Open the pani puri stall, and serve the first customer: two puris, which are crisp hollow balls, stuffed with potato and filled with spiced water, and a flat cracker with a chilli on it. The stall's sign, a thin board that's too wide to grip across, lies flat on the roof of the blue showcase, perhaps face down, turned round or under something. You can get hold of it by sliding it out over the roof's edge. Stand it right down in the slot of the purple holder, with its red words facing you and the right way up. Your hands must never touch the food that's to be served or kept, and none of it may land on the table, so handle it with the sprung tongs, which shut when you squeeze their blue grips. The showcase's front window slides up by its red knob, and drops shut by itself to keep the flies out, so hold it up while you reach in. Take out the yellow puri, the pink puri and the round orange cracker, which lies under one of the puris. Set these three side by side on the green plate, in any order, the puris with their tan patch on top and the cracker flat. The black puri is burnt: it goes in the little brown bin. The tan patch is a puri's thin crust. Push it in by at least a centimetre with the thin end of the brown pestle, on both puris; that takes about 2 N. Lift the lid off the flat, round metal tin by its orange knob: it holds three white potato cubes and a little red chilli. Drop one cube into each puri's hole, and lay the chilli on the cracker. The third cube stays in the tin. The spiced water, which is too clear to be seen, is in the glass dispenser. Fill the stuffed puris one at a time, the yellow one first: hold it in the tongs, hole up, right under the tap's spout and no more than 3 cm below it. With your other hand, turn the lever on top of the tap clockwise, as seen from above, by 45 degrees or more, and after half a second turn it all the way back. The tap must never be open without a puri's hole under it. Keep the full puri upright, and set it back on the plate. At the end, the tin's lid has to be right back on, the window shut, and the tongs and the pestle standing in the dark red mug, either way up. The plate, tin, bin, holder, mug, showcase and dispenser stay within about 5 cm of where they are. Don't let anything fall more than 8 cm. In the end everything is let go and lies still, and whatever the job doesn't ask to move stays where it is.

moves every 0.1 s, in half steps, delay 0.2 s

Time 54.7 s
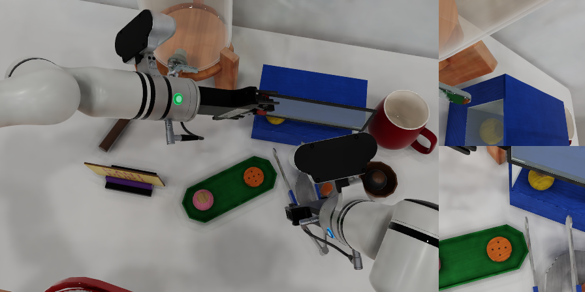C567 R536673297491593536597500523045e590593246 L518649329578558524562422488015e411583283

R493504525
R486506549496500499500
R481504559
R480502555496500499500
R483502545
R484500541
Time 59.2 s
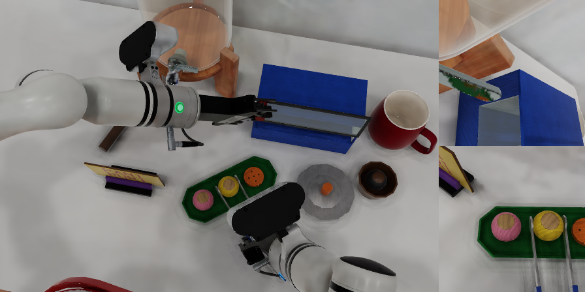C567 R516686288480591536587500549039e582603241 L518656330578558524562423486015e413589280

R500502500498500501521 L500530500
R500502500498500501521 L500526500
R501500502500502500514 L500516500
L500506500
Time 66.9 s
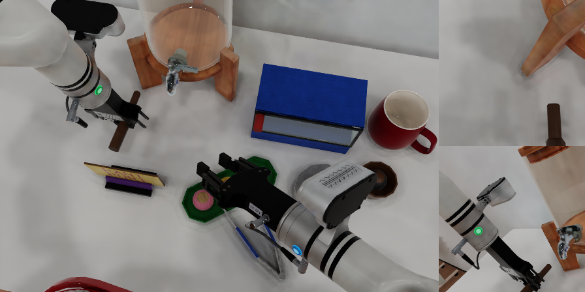C567 R497648306432535564572547551036e591603218 L460674335513598513597490478017e416569290

L530474484493466492490
L530474484493466492490
L532476481492468490504
L530476482491466490500
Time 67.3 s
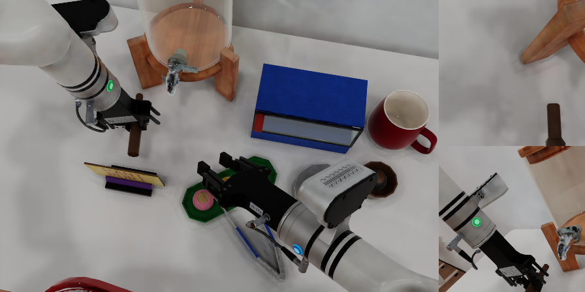C567 R497647306432535564572546551036e591603217 L466669331517598511598483505017e416566290

L530474482491466490490
L532474481491466490490
L532474481491466490504
L532474481489468493500
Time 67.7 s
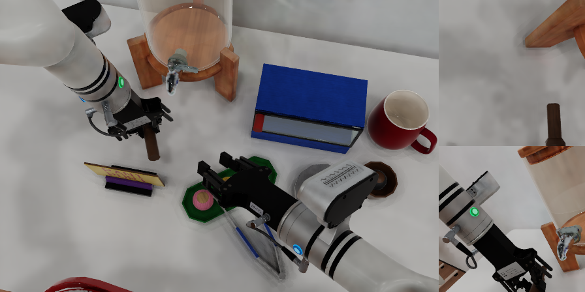C567 R497647306432535564572546551036e591603217 L472665327521597509592477532017e415564291

L532474481489468493490
L530476484489468493490
L518484490494482494504
L515486493496486495500
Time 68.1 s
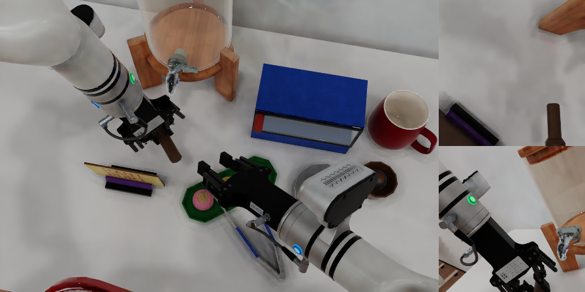C567 R497647306432535564572546551036e591603217 L478661323524597507579476556017e416561291

L516486491494480496490
L516486491494484496490
L515488495495488497504
L510492497497492499500
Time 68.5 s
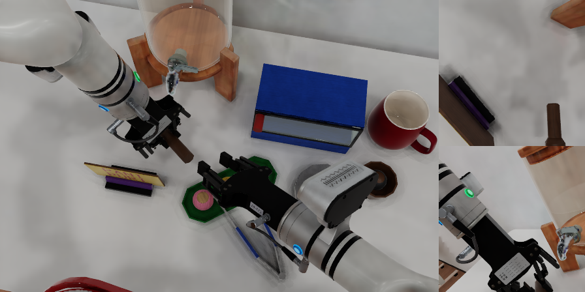C567 R497647306432535564572546551036e591603217 L481658320526596506570477567017e416560291

L511492496497492497490
L511492494497490497490
L511490494497488497504
L510490497497492499500
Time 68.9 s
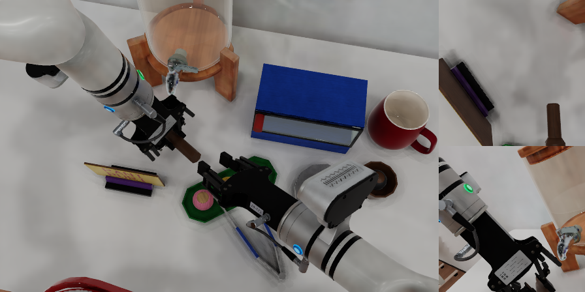C567 R497647306432535564572546551036e591603217 L483657319528596505565478573017e417559291

L504494501499496498490
L503496501e497508499
L501498502500498500504
hold
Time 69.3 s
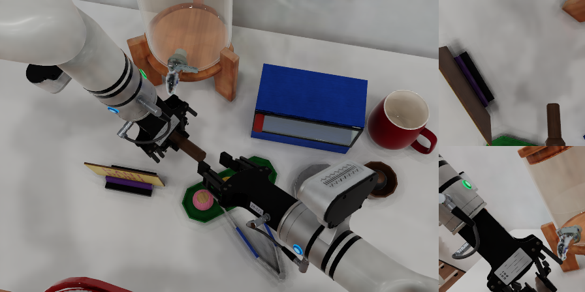C567 R497647306432535564572546551036e591603217 L485655318529596505561478576017e417559291

L502502499500500500490
hold
L500500500500500500504
hold
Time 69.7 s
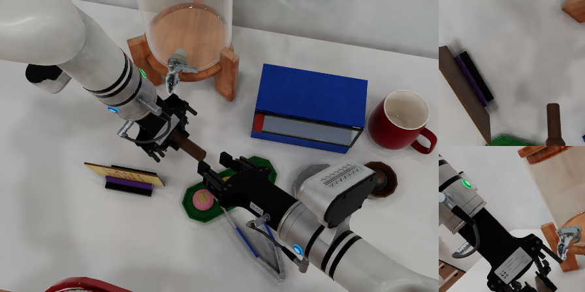C567 R497647306432535564572546551036e591603217 L485655319528596505561478576017e417559291

L500500500500500500490
R489508510
R481512519503500501500 L500500500500500500504
R480510517
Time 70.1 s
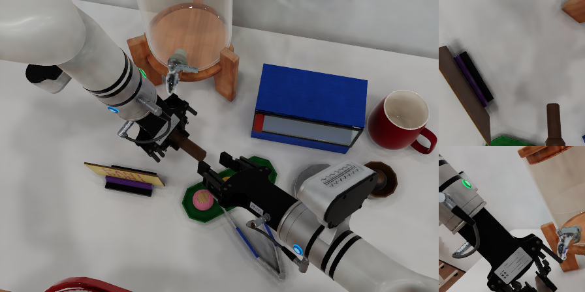C567 R497648306432535564572546551036e590603218 L485655319528596505561478576017e417559291

R481506513 L500500500500500500490
R480506511
R482506510 L500500500500500500504
R492504507
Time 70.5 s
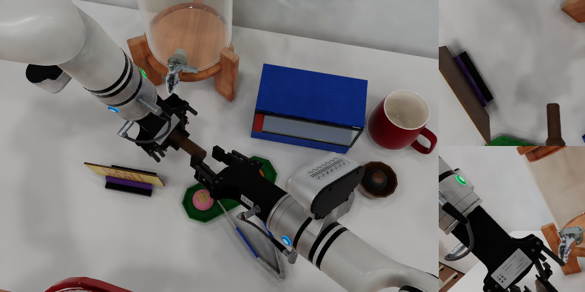C567 R494650309432534565572546551036e588606220 L485655319528596505561478576017e417559291

R492504507 L500500500500500500490
R490504509
R487504511 L500500500500500500504
R489504510
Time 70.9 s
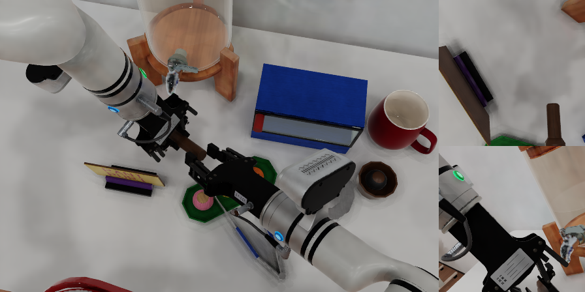C567 R492651311432534565572546552036e586607222 L485655319528596505561478576017e417559291

R491502505 L500500500500500500490
R496500501
R498500501501500502475 L500500500500500500504
R498500501501500502475
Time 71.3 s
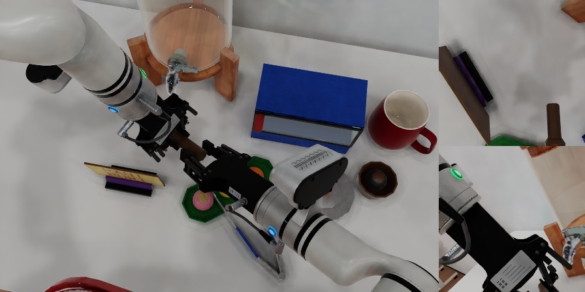C567 R491651312432534565572546552036e584608223 L485655319528596505561478576017e417559291

R499502498500498500485 L500500500500500500490
R499504498499498498494
R500504500499500498494
R500504500500500500494 L500500500500500500504
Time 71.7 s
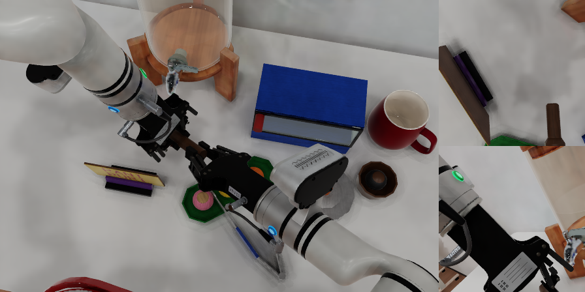C567 R491651313431533564571547552018e584608224 L485655319529596505561478576017e417560291

R500502500500500500504
R502502499 L500500500500500500490
hold
L502500499500500500504
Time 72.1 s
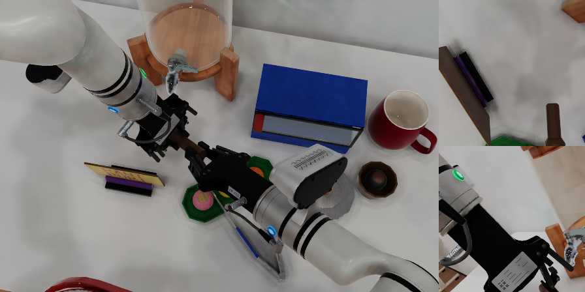C567 R490651313431533564571547552018e584608224 L485655319528596505561478576017e417560291

hold
L500500500500500500490
L500500500500500500519
L500500500500500500520
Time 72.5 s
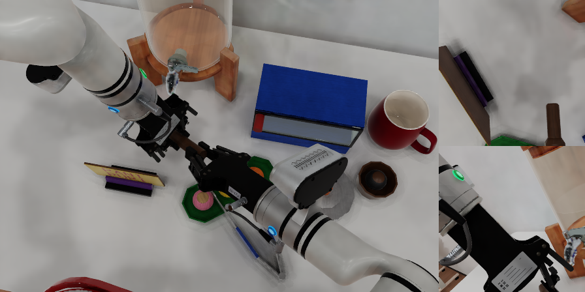C567 R491651313431533564572546552018e584608224 L485655319528596505561478576017e417560291

L500500500500500500515
R496494499
R496496499
R496496501
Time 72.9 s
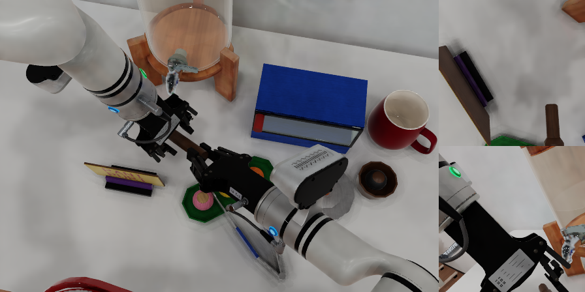C567 R491652312432534564572546552018e584607224 L485655319528596505561478576035e417560291

R498496501
hold
hold
L491472499
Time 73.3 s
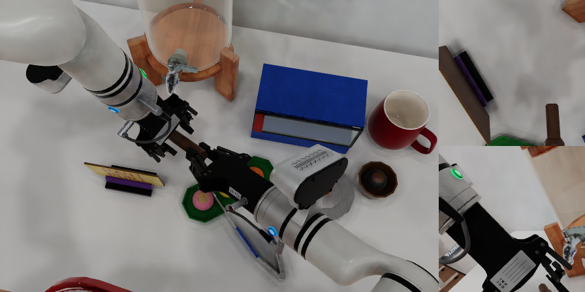C567 R491651312431534564572546552018e584608224 L485655319528596505561478576035e416559291

L484446497
R502500499493500492500 L477450495503516491500
R506500498487500485500 L475470489507534483500
R511498501478500478500 L463498478515546476500
R515502499471500469500 L464510474522558470500
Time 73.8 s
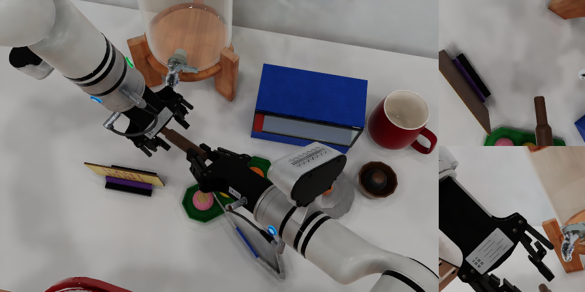C567 R491652312433539563573546550018e584607225 L483647317533594504568473569035e410556289

R514496498470498466500 L456522468528558470500
R513496496467498464500 L460522467535558472500
R512494498469498462500e457470615 L456524462546556479500
R512494498469496462500e443460617 L459522465553554481500
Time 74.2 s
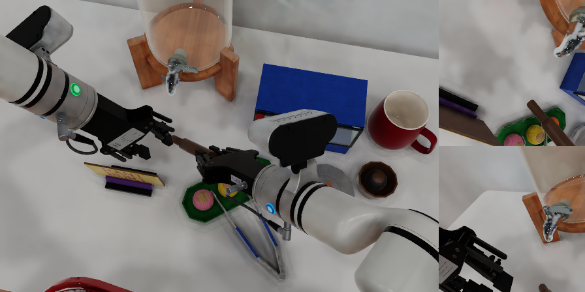C567 R495653312444565552583539540018e582605236 L477648311553585502582448524035e393564278

R508496493465498463500 L457524464560552491500
R511496496467498462500 L459524463564546496500
R512494498467498462500 L459520463567546506500
R514494498465498465500 L458522467568538514500
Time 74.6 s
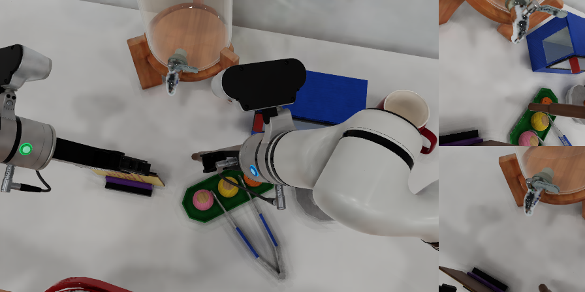C567 R499653311465588533591524533018e571596259 L469652304564576511574443464035e380573260

R511494496468498466500 L464518472565534519500
R509494495471500468500 L467516471560528523500
R504494494477500476500 L475510481549520520500
R503494495484500482500 L482508483535516516500
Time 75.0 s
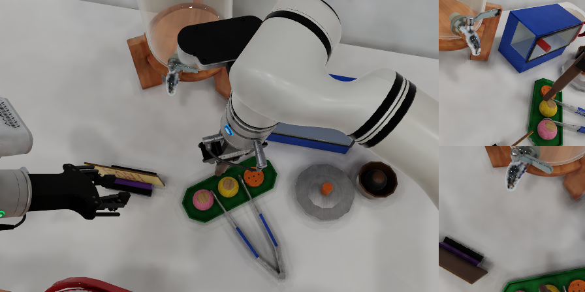C567 R503653310489599510595507530018e555582273 L462656298562573529561478424035e373575243

R501498497491500490500 L493504492517508507500
R497498499 Le502512480
Le503510489
hold
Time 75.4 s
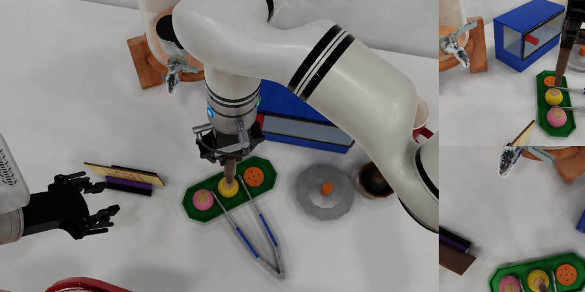C567 R504652310500600500596500530018e544575277 L459657296559572538554501416035e373577233

hold
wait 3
R499516498
R500530500503500501500
R503534501
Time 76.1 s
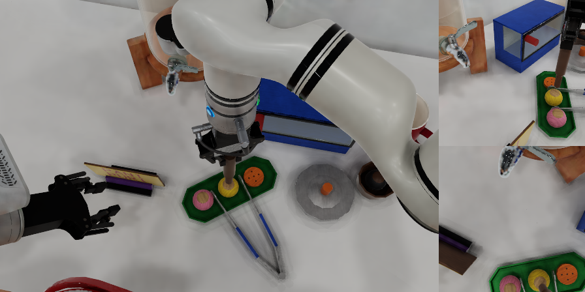C567 R503653309500600500596500529018e544575277 L459657296559571538554500416035e373578232

R503528501
R502524499
R503524501
R503516501
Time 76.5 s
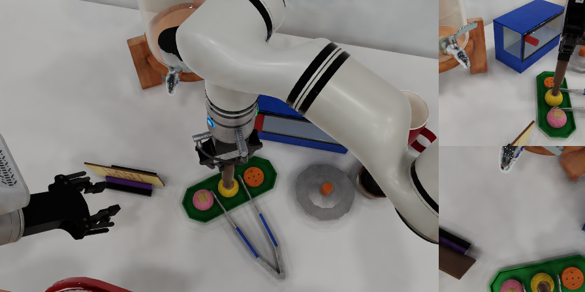C567 R503658309499600501596500530018e544578276 L459657296559571538554500416035e373578232

R503506501
R503482501
R502462499
R485464494
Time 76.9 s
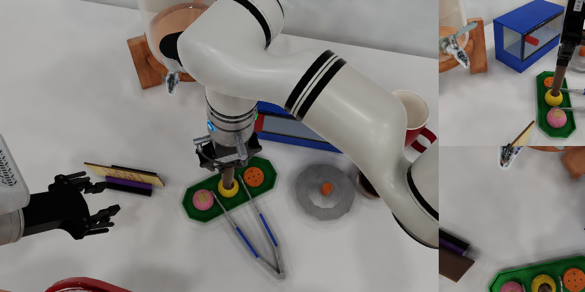C567 R503660309499600500596500529018e544579275 L459657296559571538554500416035e373578232

R471476488e490478508
R455490477e478482505
R448494477
R460508481
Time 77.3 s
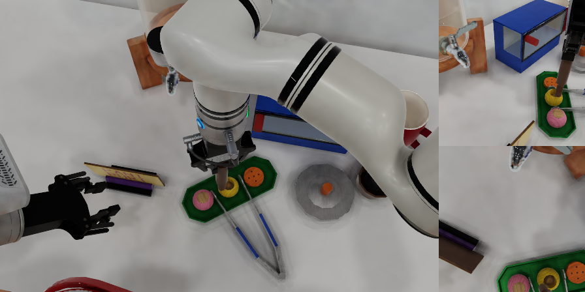C567 R500654307500600500596500529018e542576276 L459657296559571538554500416035e373578232

R475518487
R492522496
R498522501
R503524501
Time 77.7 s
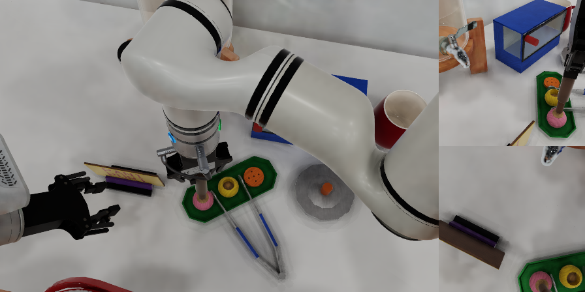C567 R492656303499600500596501529018e538576276 L459657296559571538554500416035e373578232

R503526501
R503516501e505496503
R504506501e506490504
R506478504
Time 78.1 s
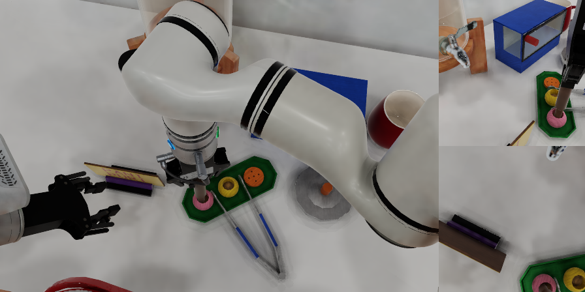C567 R492660303499600501596500530018e537577275 L459657296559571538554500416035e373578232

R504458505
R529456512504500499500
R556464516
R553480514
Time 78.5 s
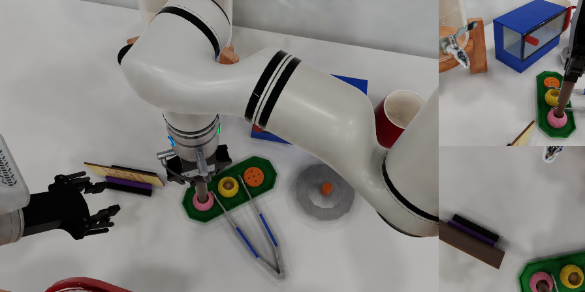C567 R493656303500600501595500530018e539574276 L459657296559571538554500416035e373578232

R552482512504502499500 L517504501496502501500
R559478512 L537508503495504504500
R575476518504502499500 L551506507497508503500
R546486512 L533502506498506501500
